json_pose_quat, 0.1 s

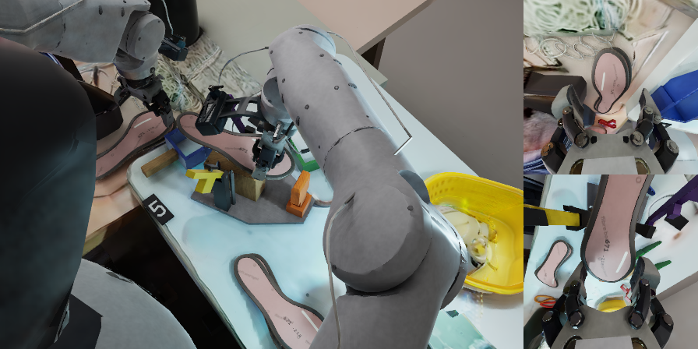R 485 50 183, -2 22 -98, 97 25 4, 78. L 525 348 66, 4 5 -100, -4 -100 -5, 102. Camera 16 -229 986, 46 28 -84, 52 -85 0
{"right": {"position": [0.485, 0.050, 0.183], "rotation": [0.075, -0.607, -0.787, -0.082], "gripper": 0.078}, "left": {"position": [0.525, 0.348, 0.066], "rotation": [0.027, -0.999, 0.020, -0.020], "gripper": 0.102}}

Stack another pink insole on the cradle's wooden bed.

{"right": {"position": [0.487, 0.044, 0.165], "rotation": [0.077, -0.594, -0.797, -0.075], "gripper": 0.037}, "left": {"position": [0.523, 0.349, 0.045], "rotation": [0.027, -0.999, 0.028, -0.029], "gripper": 0.103}}
